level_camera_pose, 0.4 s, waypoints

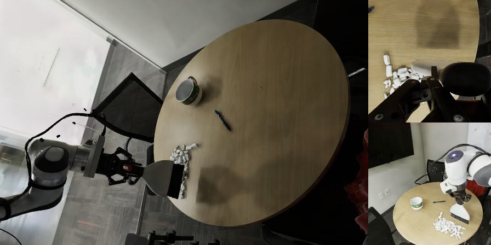R -697 499 264, 37 93 -6, -22 2 -98, 39. Camera 757, -59 64 48, 73 68 0
R326625316537593494478502402039

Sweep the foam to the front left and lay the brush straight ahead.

R325625316537593494478502402000
